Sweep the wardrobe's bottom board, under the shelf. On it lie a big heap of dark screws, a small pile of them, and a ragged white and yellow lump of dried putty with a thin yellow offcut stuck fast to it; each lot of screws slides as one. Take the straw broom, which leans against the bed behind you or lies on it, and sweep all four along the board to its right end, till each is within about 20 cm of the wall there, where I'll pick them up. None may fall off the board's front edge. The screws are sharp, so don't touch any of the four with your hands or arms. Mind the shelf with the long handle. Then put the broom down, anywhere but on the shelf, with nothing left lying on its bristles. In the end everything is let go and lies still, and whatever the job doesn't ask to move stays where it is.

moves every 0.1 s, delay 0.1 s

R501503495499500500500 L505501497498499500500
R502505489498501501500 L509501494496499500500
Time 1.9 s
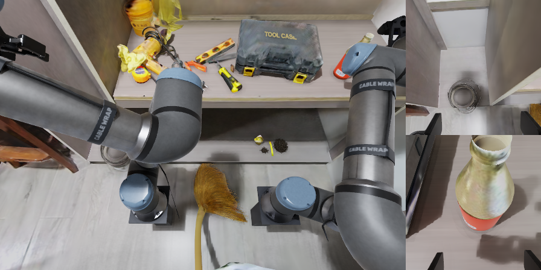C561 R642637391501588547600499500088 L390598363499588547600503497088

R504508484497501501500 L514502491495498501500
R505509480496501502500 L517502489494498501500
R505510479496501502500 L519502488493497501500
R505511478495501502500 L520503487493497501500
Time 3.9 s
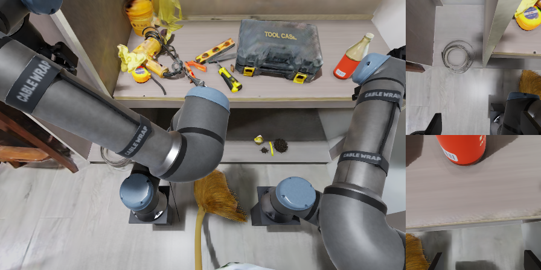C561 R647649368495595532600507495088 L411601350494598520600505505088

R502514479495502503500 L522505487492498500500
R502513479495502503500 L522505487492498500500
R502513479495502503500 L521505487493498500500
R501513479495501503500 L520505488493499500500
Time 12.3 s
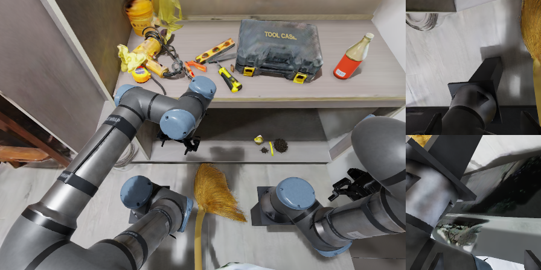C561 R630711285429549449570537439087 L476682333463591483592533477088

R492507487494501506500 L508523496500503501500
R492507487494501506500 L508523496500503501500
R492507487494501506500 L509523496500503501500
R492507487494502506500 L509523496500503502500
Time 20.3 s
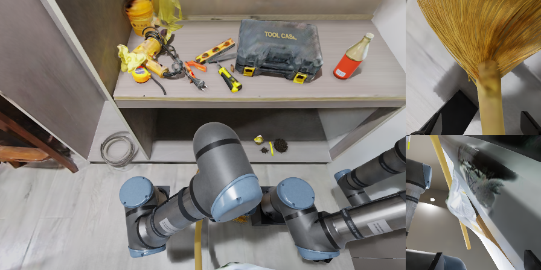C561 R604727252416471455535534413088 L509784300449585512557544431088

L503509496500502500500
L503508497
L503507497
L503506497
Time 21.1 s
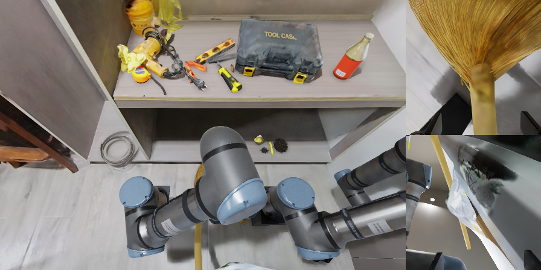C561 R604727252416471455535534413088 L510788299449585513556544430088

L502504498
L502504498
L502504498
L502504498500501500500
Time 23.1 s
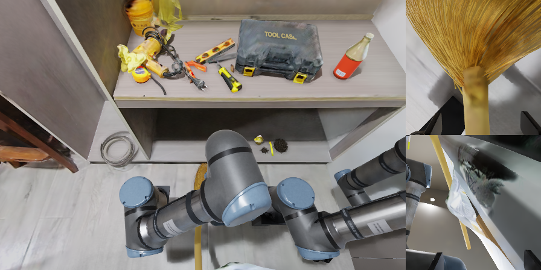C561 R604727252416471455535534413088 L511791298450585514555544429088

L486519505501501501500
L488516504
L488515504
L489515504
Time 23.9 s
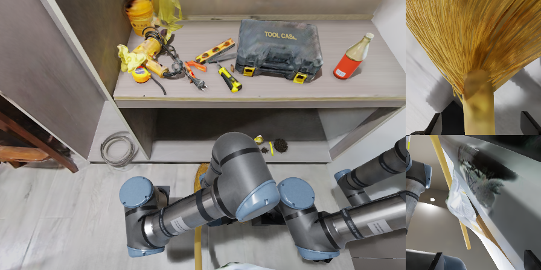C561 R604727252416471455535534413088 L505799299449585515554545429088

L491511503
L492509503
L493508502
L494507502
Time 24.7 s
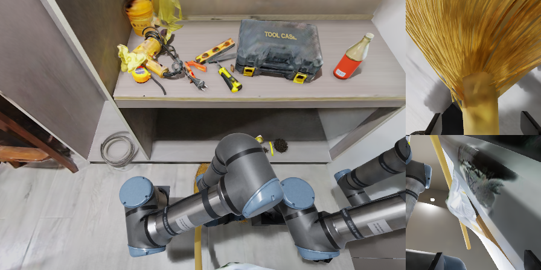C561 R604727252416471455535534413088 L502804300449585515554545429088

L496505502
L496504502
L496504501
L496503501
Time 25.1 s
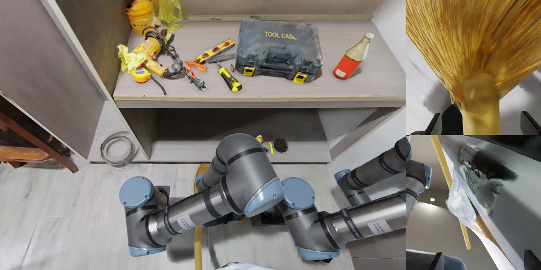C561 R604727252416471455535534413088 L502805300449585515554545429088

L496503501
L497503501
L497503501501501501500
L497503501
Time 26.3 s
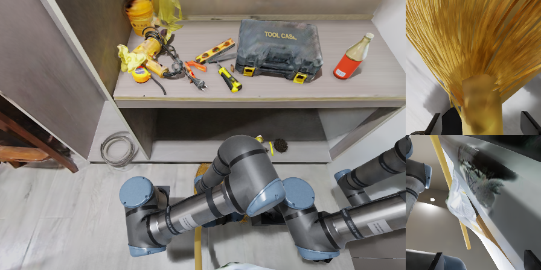C561 R604727252416471455535534413088 L500807301449584516553546429088

hold
hold
hold
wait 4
L501500500500500500460
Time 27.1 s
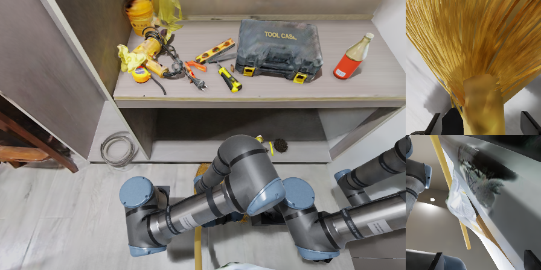C561 R604727252416471455535534413088 L499807301449584516553546429088

L501500500500500500460
L501500500500500500460
hold
L501500500500500500460
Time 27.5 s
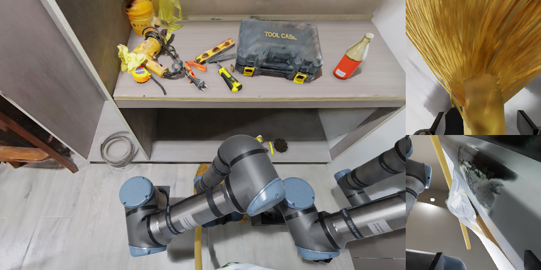C561 R604727252416471455535534413088 L499807301448584516553546429065

L501499500500500500460
L501499500500500500460
L501499500500500500460
L500499500500500499460
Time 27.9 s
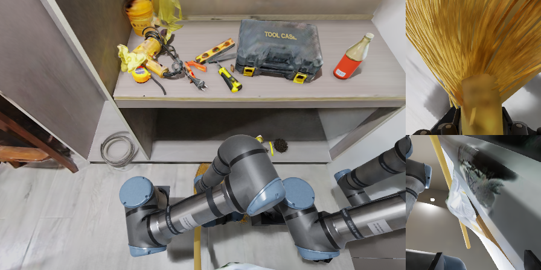C561 R604727252416471455535534413088 L500807301448584516553546429045

L500500500500500499460
L500500500500500500460
hold
hold
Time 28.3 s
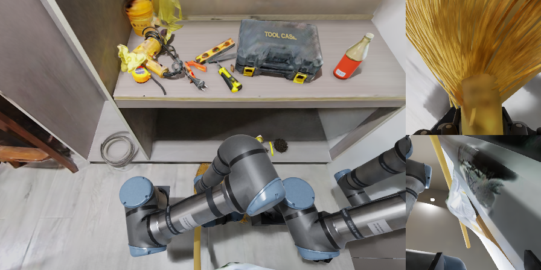C561 R604727252416471455535534413088 L500807301449584516553546429045

hold
hold
hold
L499491494499500500490
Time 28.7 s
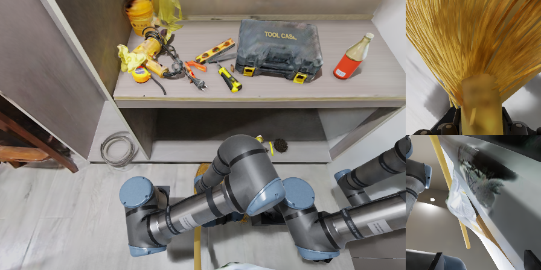C561 R604727252416471455535534413088 L500807301448584516553546429045

L498482487498500500490
L496469480497500500490
L495458475496500500490
L494447474497500501490
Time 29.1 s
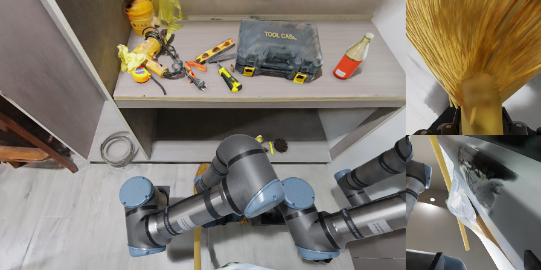C561 R604727252416471455535534413088 L499802298448584515552545428045

L493438474497500502490
L492429482498500503490
L492421489499501503490
L492420509501501504490
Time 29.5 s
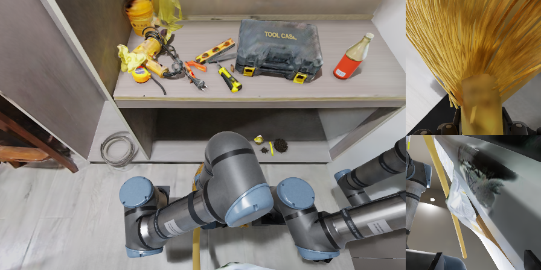C561 R604727252416471455535534413088 L498787293447584513552544427045

L493421526502502504490
L495439532502502503490
L497457533502502503490
L498472530
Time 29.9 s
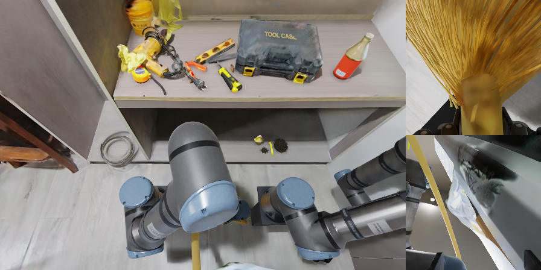C561 R604727252416471455535534413088 L497770298445582515549547426045

L500483527
L501488526
L501490525501501501490
L502491525
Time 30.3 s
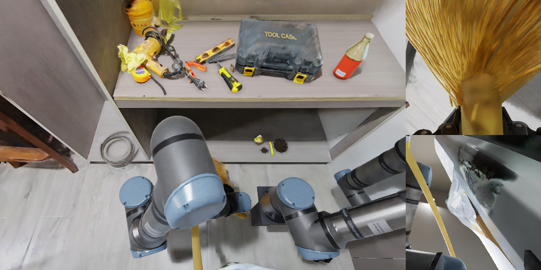C561 R604727252416471455535534413088 L497765305444581516548548426045

L502493522
L503494521500501501490
L504496521
L505496522
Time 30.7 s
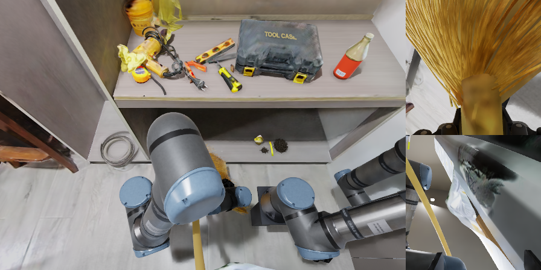C561 R604727252416471455535534413088 L497764310443581517547549426045

L506497523500501501490
L507497524
L507497524501501502490
L507498524
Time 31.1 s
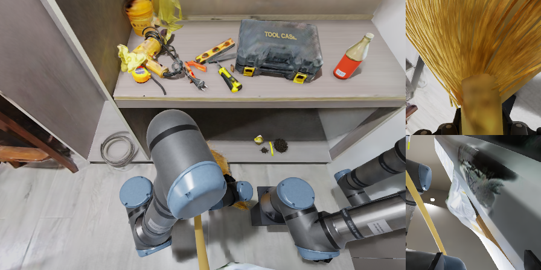C561 R604727252416471455535534413088 L499763315443580517546549426045

L506498522
L507499521
L508499521500501501490
L510500521
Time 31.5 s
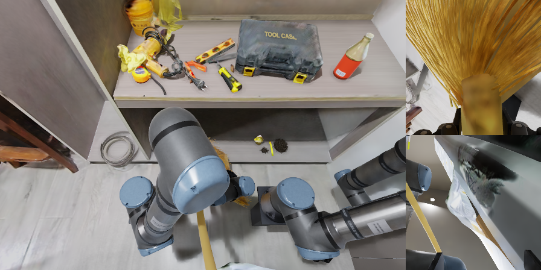C561 R604727252416471455535534413088 L501762321442579518545550426045

L511500521
L511500522500501502490
L511500522
L511500522
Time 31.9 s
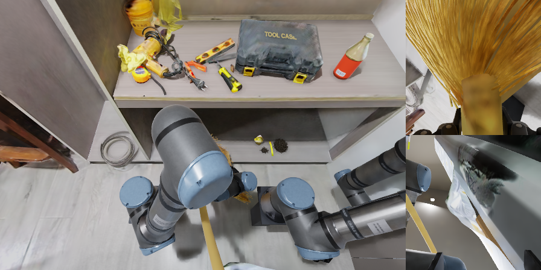C561 R604727252416471455535534413088 L503762326442579519544550426045

L510500520
L511501519499501501490
L511501520
L512501520
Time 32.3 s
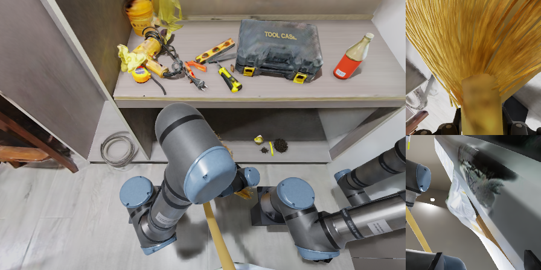C561 R604727252416471455535534413088 L506762331441578519543550425045

L512501521499501502490
L512502521
L512502521
L512502521
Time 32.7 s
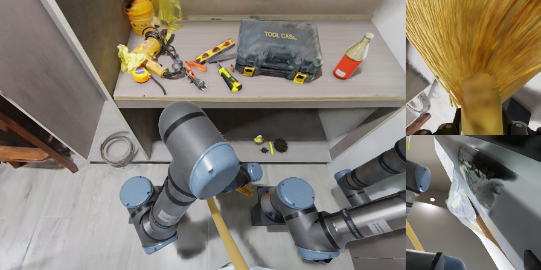C561 R604727252416471455535534413088 L509762335440578519542550425045

L511502519
L511502520
L510502520
L510502521500501501490
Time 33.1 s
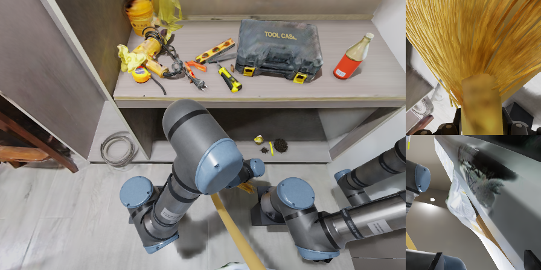C561 R604727252416471455535534413088 L512762341440578519542551424045

L510502521
L510502521
L509502520
L508502518
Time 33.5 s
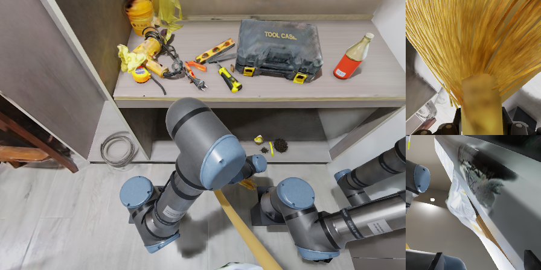C561 R604727252416471455535534413088 L514763346440577519541551424045

L507502517
L505502512
L505502511
L504502511
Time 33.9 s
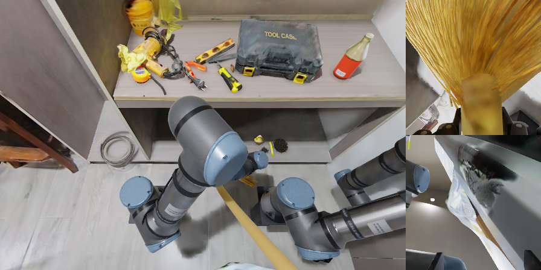C561 R604727252416471455535534413088 L516763349439577519541551424045

L504502511
L503502510
L503501510500501501490
L503501509
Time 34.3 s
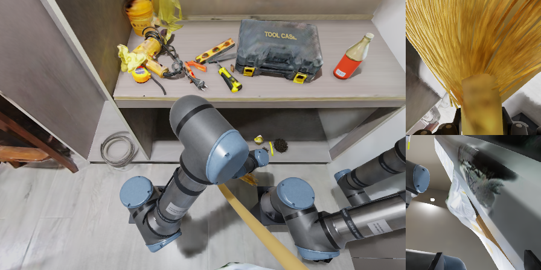C561 R604727252416471455535534413088 L517763352439577519540551424045

L502501508
L502502507
L502502507
L502502506
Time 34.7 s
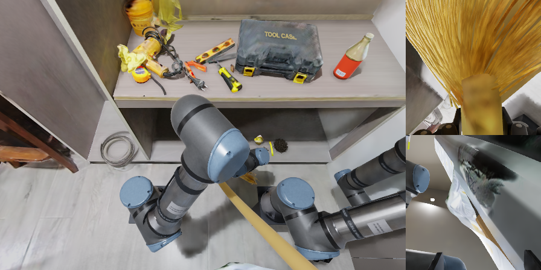C561 R604727252416471455535534413088 L518763354439577520540551424045

L501501506
L501501505
L501501505
L501501504
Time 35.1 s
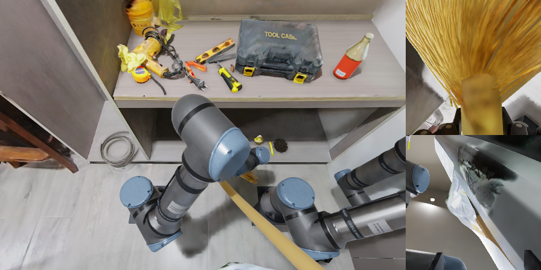C561 R604727252416471455535534413088 L518763355439577520539551424045

L501501504
L501501504
L501501504
L501502504
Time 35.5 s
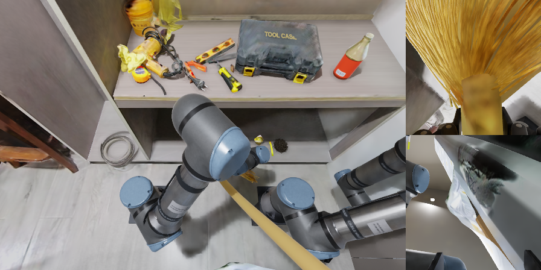C561 R604727252416471455535534413088 L519763356439577520539551424045

L501502504
L501502504
L501501504
L501501503
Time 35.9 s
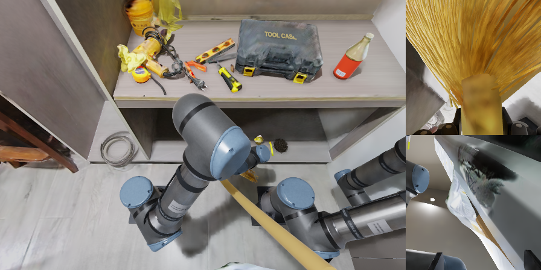C561 R604727252416471455535534413088 L519764357439577520539551424045

L500501502
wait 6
L504503504
L507507507
L511510510500501500490
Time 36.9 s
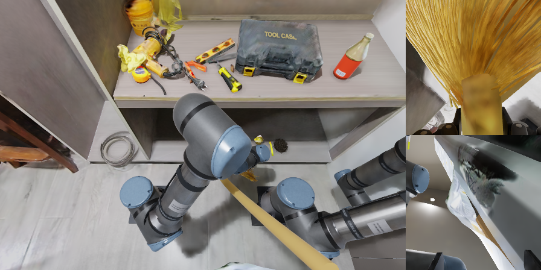C561 R604727252416471455535534413088 L519764358439577520539551424045

L513512512
L514513514
L514512513500502500490
L514512513
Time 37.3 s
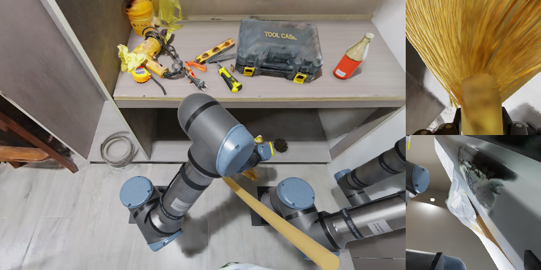C561 R604727252416471455535534413088 L522767361439577520539551423045

L515513512
L516513512500502499490
L517514512
L517514512
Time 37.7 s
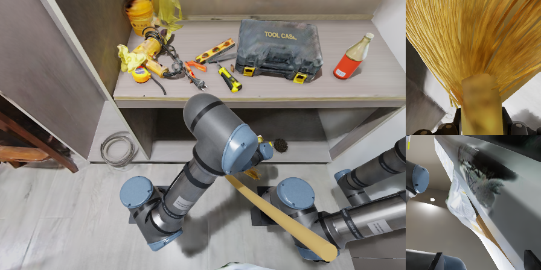C561 R604727252416471455535534413088 L526770364440577521538551423045

L517514512500502500490
L514512509
L515511509
L516510508499502501490
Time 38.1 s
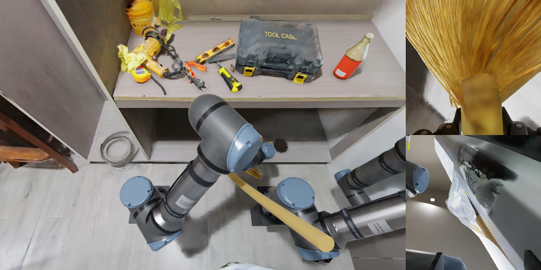C561 R604727252416471455535534413088 L529774367440577522537551422045

L518509509
L519509509
L520510510499502501490
L519509509
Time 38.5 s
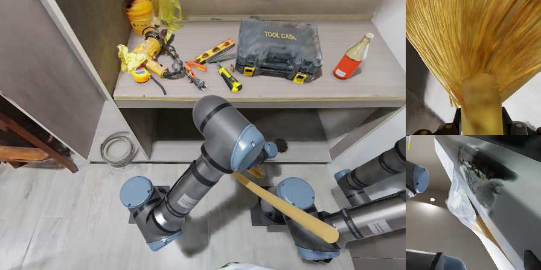C561 R604727252416471455535534413088 L534776369440577522536551422045

L520507508499502502490
L521504507
L522503505
L523501505499501503490
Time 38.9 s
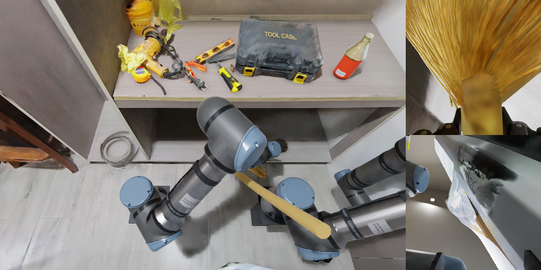C561 R604727252416471455535534413088 L538777371439576522534551421045

L523501504
L524500504
L524500504
L524500504499501501490
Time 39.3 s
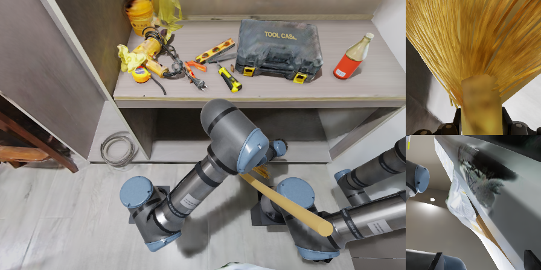C561 R604727252416471455535534413088 L544778372438575522533551420045

L525500504
L524501504499502501490
L524501504
L524501504
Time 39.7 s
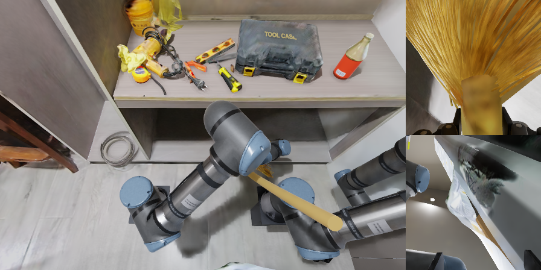C561 R604727252416471455535534413088 L549778374438575523532551420045

L525501504500502500490
L525500504
L525500504500502500490
L525500504
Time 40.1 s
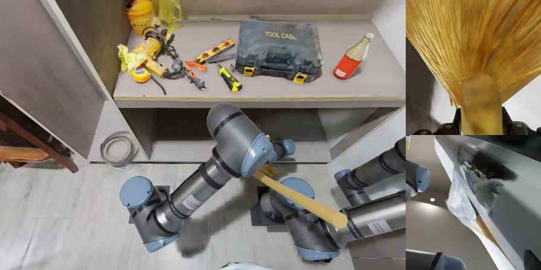C561 R604727252416471455535534413088 L555778375438575523530551419045

L525500504500502500490
L525501504500503500490
L525501504
L525501504
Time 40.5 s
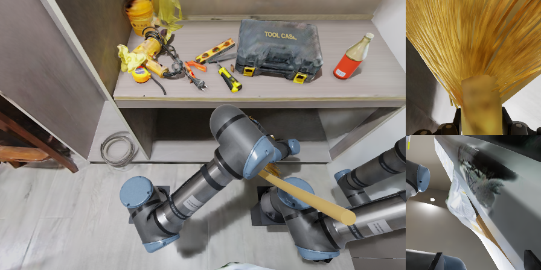C561 R604727252416471455535534413088 L561778376438575525529551419045

L519500503
L519500504500502501490
L519500504
L521500505500503501490
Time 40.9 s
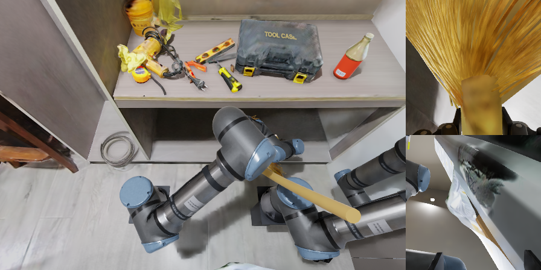C561 R604727252416471455535534413088 L566778378438575525528551418045

L523500506500503500490
L524500506500503500490
L519500505
L519500505
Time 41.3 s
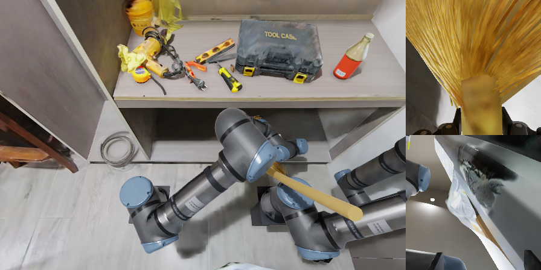C561 R604727252416471455535534413088 L570778379439574527526551418045

L520500505500502500490
L521500505
L523500505500503501490
L524500506
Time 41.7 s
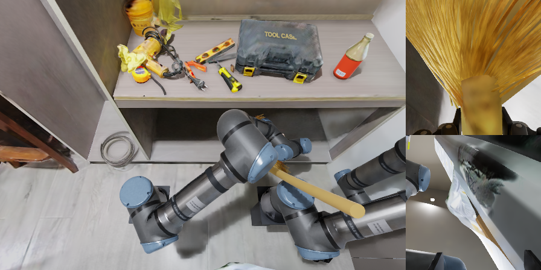C561 R604727252416471455535534413088 L576778381439574528525551418045

L522500505
L522500505
L522500505500502501490
L523499505
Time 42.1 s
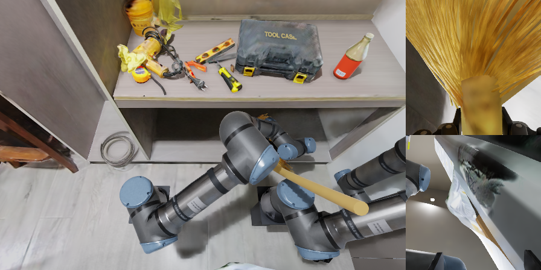C561 R604727252416471455535534413088 L581778382439574529523551417045

L523499505
L524499505
L523499505500502500490
L524499504
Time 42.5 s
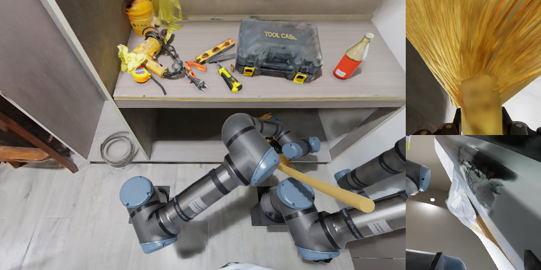C561 R604727252416471455535534413088 L587778384439574530522551417045

L524499503
L525499502
L525500502
L525500502
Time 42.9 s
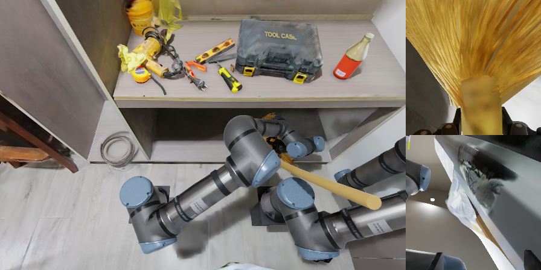C561 R604727252416471455535534413088 L592778385440574530521551417045

L523500501
L523500500
L524500500
L525499500
